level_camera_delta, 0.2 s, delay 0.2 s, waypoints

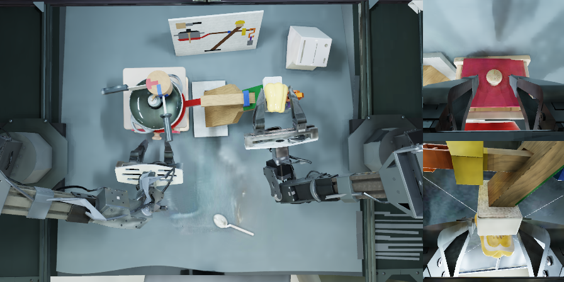R 139 623 128, -14 -29 95, -99 7 -13, 48. L -128 784 28, 0 76 64, -100 -1 2, 41. Camera 848, 1 100 5, 100 -1 0

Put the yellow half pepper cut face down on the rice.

R500512506500499499457 L500499500500501499501
